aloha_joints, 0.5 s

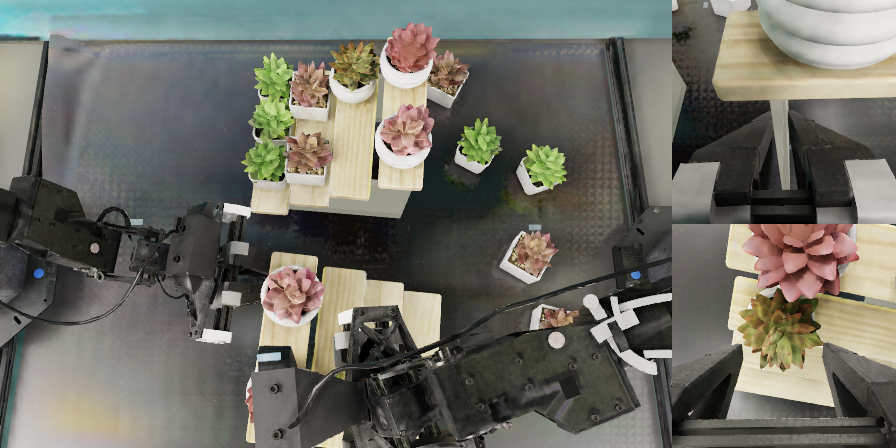R joints 21 14 -9 -5 68 16, -158 -5 217, -3 30 -95, 99 11 1, 51. L joints -4 1 59 3 -38 -1, -30 64 122, -8 -92 -39, -100 9 0, 7. Camera -166 21 811, 29 -2 -96, 1 -100 2
[-0.062, 0.009, 1.038, 0.055, -0.657, -0.022, 0.11, 0.371, 0.245, -0.161, -0.091, 1.186, 0.280, 0.83]

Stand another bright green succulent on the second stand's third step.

[-0.062, 0.009, 1.038, 0.055, -0.657, -0.022, 0.00, 0.280, 0.050, 0.053, -0.080, 1.145, 0.241, 0.99]
